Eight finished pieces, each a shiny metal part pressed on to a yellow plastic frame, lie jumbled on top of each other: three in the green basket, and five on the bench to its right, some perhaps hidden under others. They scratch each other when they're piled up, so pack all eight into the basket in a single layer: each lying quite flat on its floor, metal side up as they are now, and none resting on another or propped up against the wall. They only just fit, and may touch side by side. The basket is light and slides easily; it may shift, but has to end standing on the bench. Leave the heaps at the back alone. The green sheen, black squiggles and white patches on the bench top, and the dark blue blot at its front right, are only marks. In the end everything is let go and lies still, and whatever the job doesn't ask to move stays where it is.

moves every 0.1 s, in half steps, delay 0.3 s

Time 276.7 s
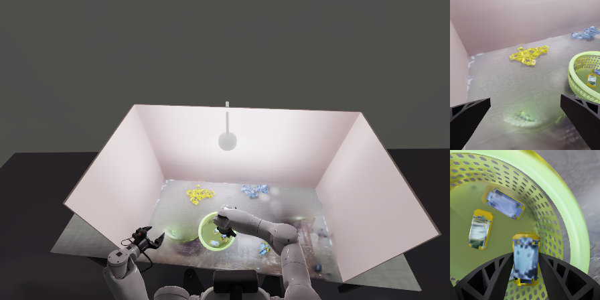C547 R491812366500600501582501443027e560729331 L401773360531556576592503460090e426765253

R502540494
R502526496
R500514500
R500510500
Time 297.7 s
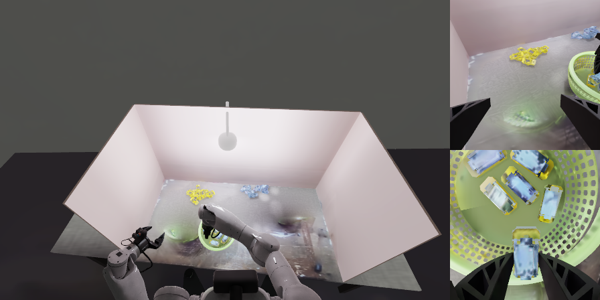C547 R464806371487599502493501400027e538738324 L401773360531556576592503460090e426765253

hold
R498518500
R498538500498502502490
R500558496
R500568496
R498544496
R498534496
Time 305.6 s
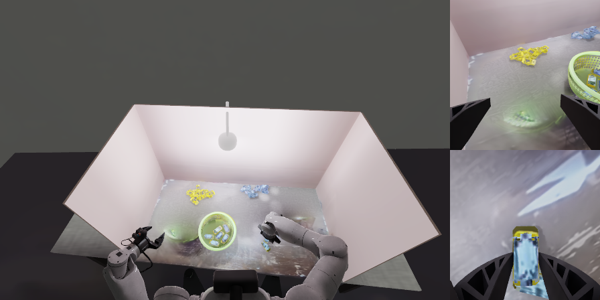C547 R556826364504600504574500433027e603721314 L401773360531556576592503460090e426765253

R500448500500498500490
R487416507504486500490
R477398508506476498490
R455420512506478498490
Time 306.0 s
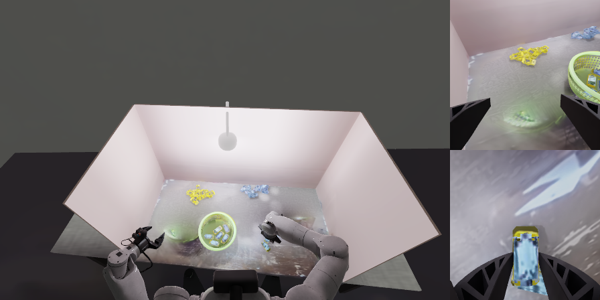C547 R557823364505600504574499433027e603719314 L401773360531556576592503460090e426765253

R439452515506482498490
R429466512504480500490
R455476510504488500490e481504516
R455490510504490500490
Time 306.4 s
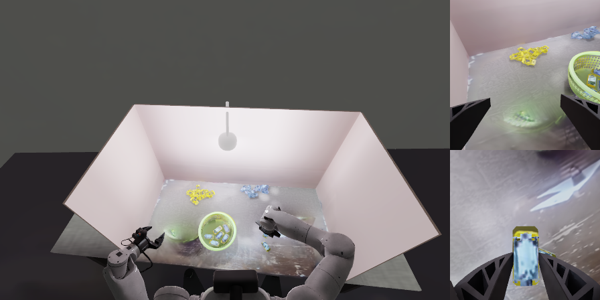C547 R551807365506600507582499443027e605713315 L401773360531556576592503460090e426765253

R439500509502486500490
R423498514504482498490
R451498510504488498490
R451500510502488500490
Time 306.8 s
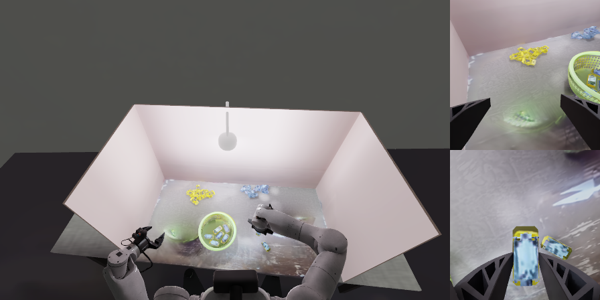C547 R540803367506599510587500451027e599714319 L401773360531556576592503460090e426765253

R441500513504486498490
R425498514504482498490
R450500508502488500490
R453500510504490500490e460490521
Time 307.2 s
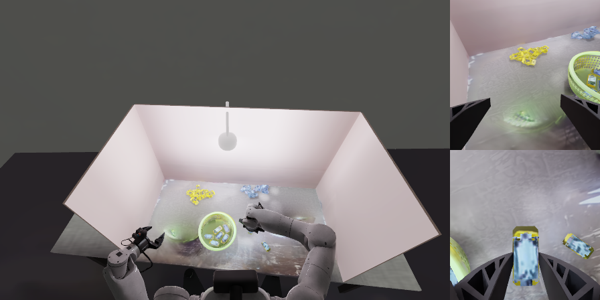C547 R529803370506599513592500460027e591715325 L401773360531556576592503460090e426765253

R441500513504486498490e448488524
R425498514504482498490
R451500510502488500490
R453500510504488500490
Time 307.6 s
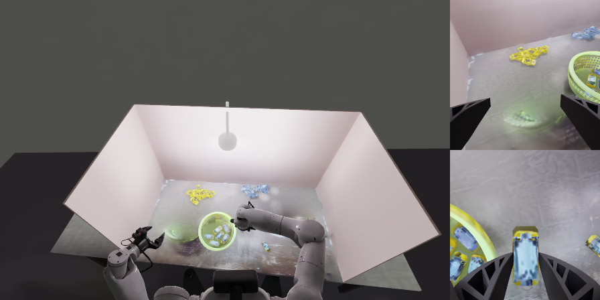C547 R517803372505599516595500469027e582715330 L401773360531556576592503460090e426765253

R441500513504486498490
R425500510504482500490
R450500508504488500490
R452502508502490500490
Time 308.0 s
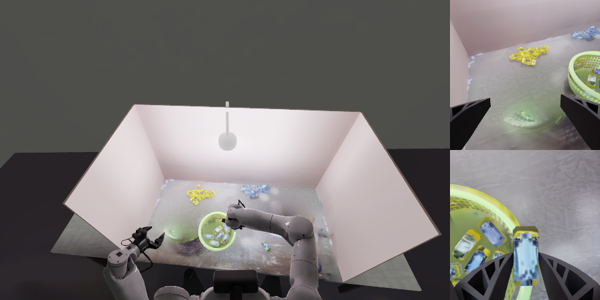C547 R505803375504598519598500478027e572715333 L401773360531556576592503460090e426765253

R439502513504486500490
R425502512504482500490
R452502508502488498490
R453504510504490500490
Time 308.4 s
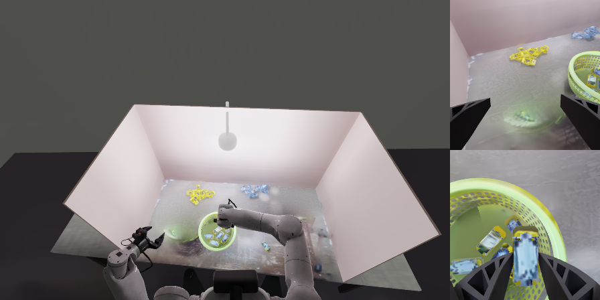C547 R493803377503598522599500488027e562716335 L401773360531556576592503460090e426765253

R445508512504488500490
R438508507502486500490
R450506508502488500490
R474502504502494500490
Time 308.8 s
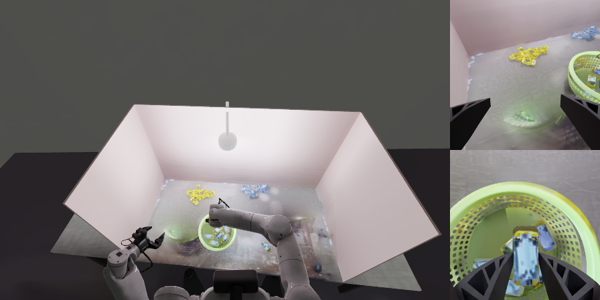C547 R482804379501597524600500497027e551716335 L401773360531556576592503460090e426765253

R480504504502496500490
R478506506502494500490
R474506502502494500490
R480504504
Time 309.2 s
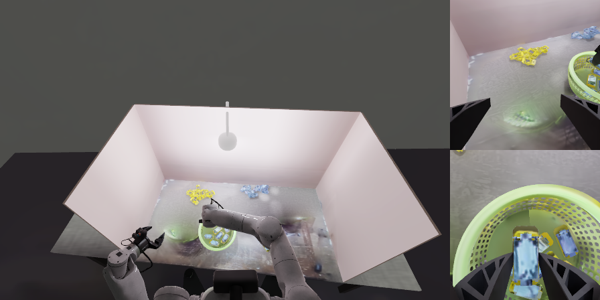C547 R473804380499597526600500504027e542717334 L401773360531556576592503460090e426765253

R484504501500496500490
R488502501
R490502503502496498490
R488502503
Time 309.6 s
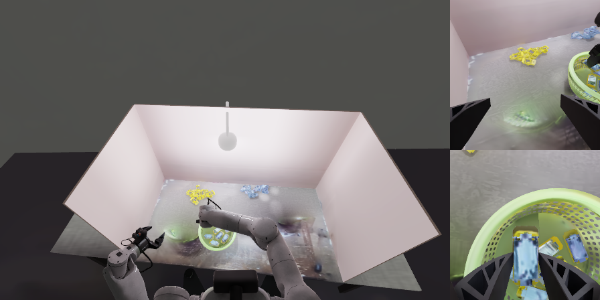C547 R469805381498596527600500507027e538718333 L401773360531556576592503460090e426765253

R488504501
R490502501500496500490
R494502500
hold
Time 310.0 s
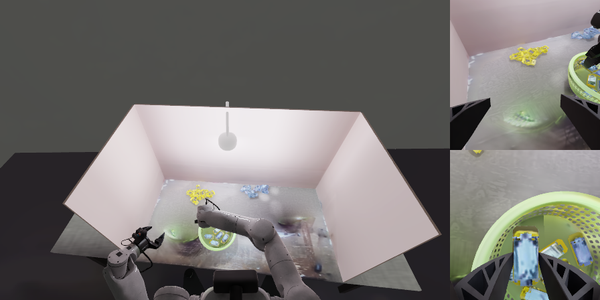C547 R467806382498596527600500509027e535718332 L401773360531556576592503460090e426765253

hold
hold
hold
R502520498
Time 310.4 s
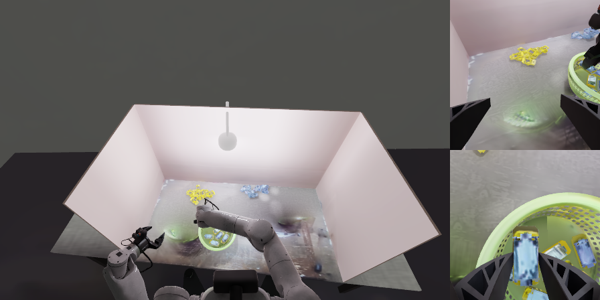C547 R466806382497596527599500511027e534719331 L401773360531556576592503460090e426765253

R502538498
R504558496
R504568498
R504548498
R502538498
R500542500
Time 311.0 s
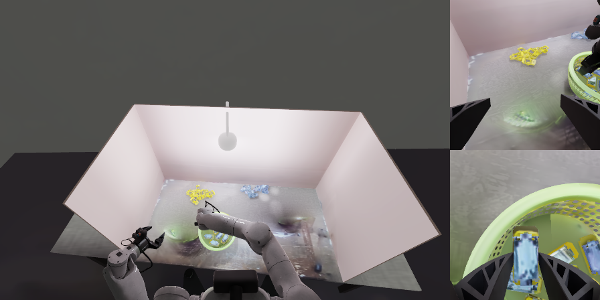C547 R466815382497596527599500511027e532722330 L401773360531556576592503460090e426765253

R502540498
R502526500
R500514498
R502508496
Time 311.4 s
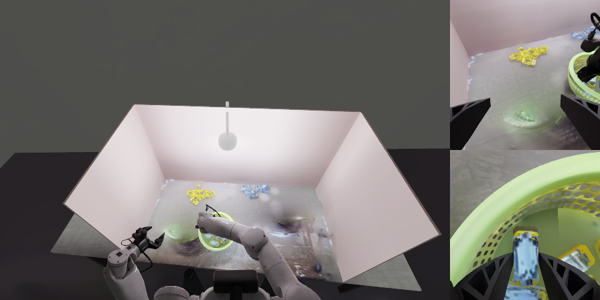C547 R466824381497596527599500511027e528727326 L401773360531556576592503460090e426765253

R500502498500500502514
R500502500500500502507
hold
hold
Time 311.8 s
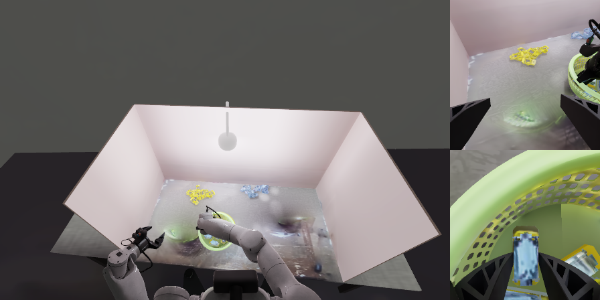C547 R466827381497596527599500511028e526729325 L401773360531556576592503460090e426765253

hold
hold
hold
R500474500
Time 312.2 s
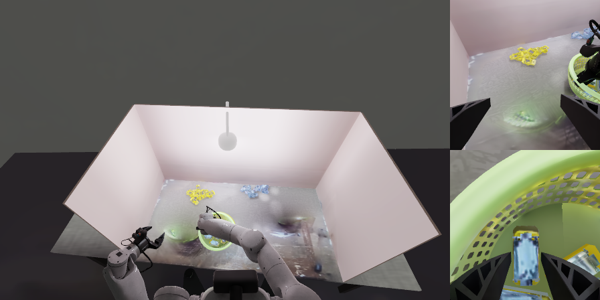C547 R466827381497596527599500511034e527728325 L401773360531556576592503460090e426765253

R500450500
R502418500500496500500e551472530
R510402495498490500500e563464533
R537410485496488504508
R568428476498486502508
R580462474498490500500
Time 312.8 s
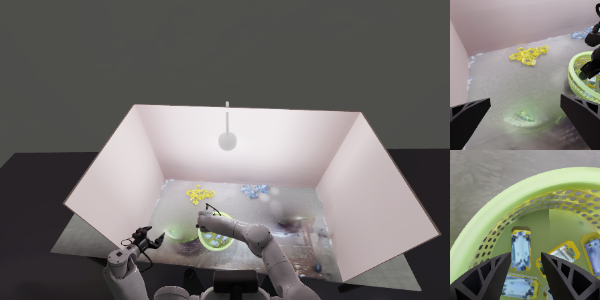C547 R468815381498596527599499512034e535724330 L401773360531556576592503460090e426765253

R570486474498492500500
R568498474498492500500
R543498485500494500500
R545498484500494500500
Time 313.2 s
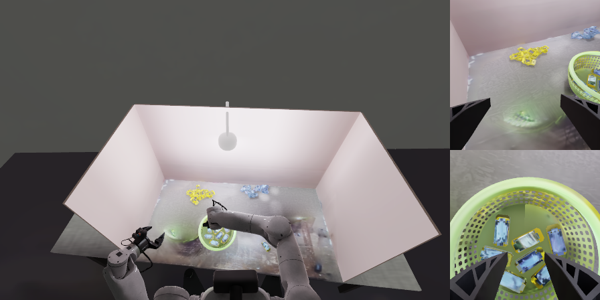C547 R480803376495597525598500520041e554717335 L401773360531556576592503460090e426765253

R556500477498492500500
R574502476498492498500
R545500482
R543500483498494500500
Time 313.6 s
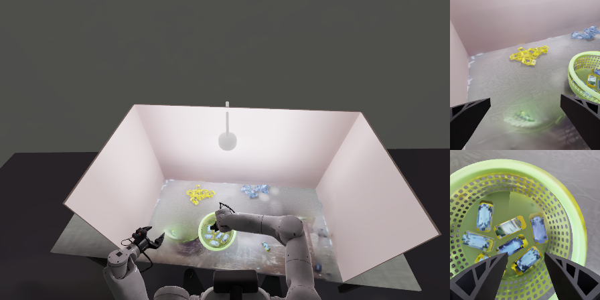C547 R491803373493597524597500525041e565716334 L401773360531556576592503460090e426765253

R554498478498492500500
R572500476500492498500
R545500482
R545500482498494500500
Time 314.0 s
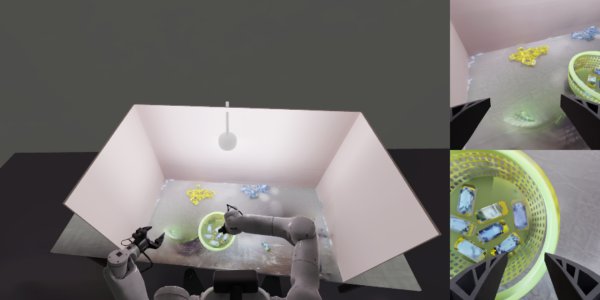C547 R502803369493597523596500529041e577714332 L401773360531556576592503460090e426765253

R556500477498492500500
R572500476498494500500
R543500483
R545500484498496500500
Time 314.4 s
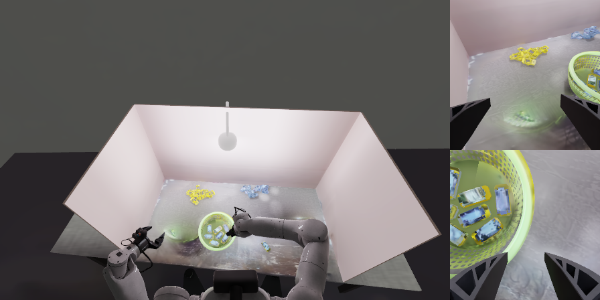C547 R513803365492597523594500534041e587712328 L401773360531556576592503460090e426765253

R556500477498492498500
R572502474498492498500
R543500481
R545508482500496500500
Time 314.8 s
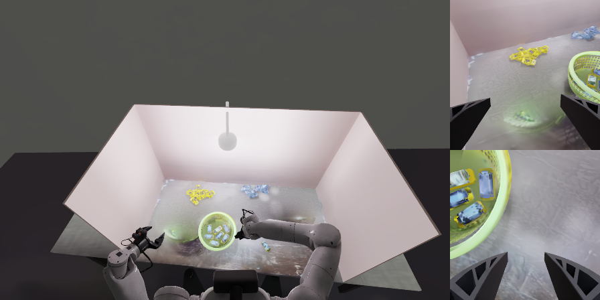C547 R522803362491597521593501537041e596711323 L401773360531556576592503460090e426765253

R554514478500492500500
R570520472496494498500
R543514481
R539522483498496500500
